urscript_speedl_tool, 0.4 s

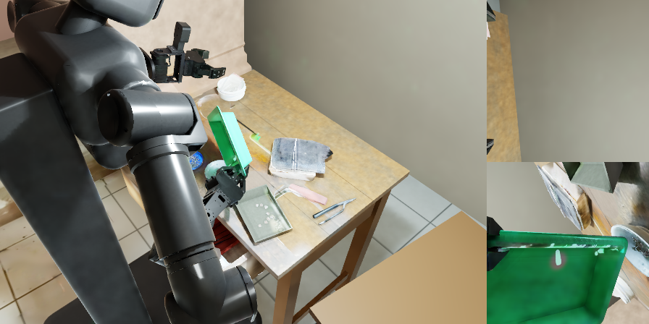R -5 759 719, 48 10 87, -66 -61 44, 4. L -77 692 1127, 84 25 49, 50 0 -87, 107. Camera 920, 0 72 70, 100 0 0

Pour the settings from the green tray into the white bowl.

speedl(in_tool([-0.030, -0.042, 0.067, 0.31, 0.48, 0.43]), a=5) # right
rq_move(255) # right
speedl(in_tool([0.000, 0.000, 0.000, 0.00, 0.00, 0.00]), a=5) # left
rq_move(0) # left
